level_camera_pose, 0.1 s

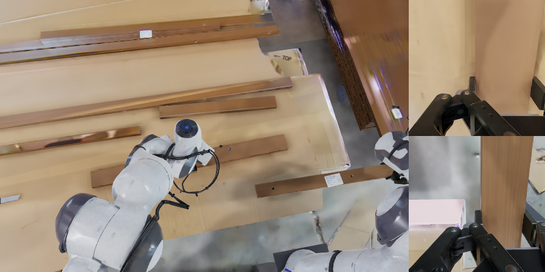R 662 1146 303, 0 100 0, 16 0 -99, 49. L -55 1242 370, -1 100 0, -21 0 98, 65. Camera 1260, 0 93 36, 100 0 0
R665787326500600500516500401049 L486811343499600500479500598065

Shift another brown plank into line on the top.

R666787326500600500516500401009 L487800343499600500479500598024
